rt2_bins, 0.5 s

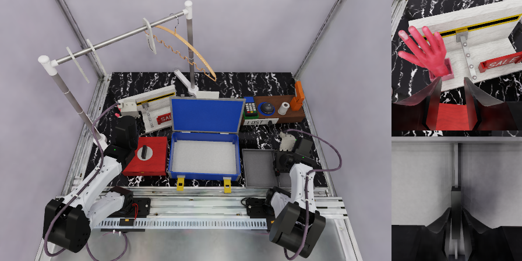R 169 -356 40, 46 1 -89, 0 -100 -1, 13. L 325 269 184, 95 11 -30, 11 -99 -3, 30. Camera -171 12 947, 50 0 -86, 0 -100 0

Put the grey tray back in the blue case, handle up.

0 129 128 129 127 127 128 255 128 128 128 128 128 128 165
